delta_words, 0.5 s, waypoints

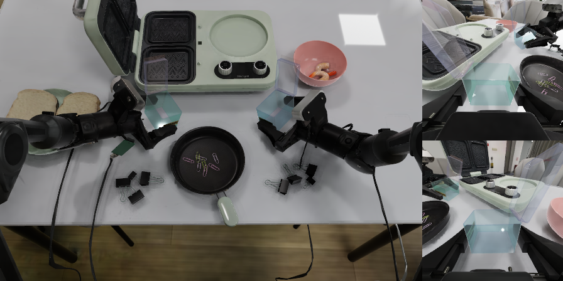R 154 649 417, -67 35 65, 70 0 72, 76. L -117 647 411, 73 49 48, 54 2 -84, 75. Camera 680, 0 88 47, 100 0 0

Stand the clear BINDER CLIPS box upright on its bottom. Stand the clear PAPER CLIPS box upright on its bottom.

R right 5 down 12 near 7 tipnear 2 close 2 L left 6 down 16 near 10 tipnear 2 close 1
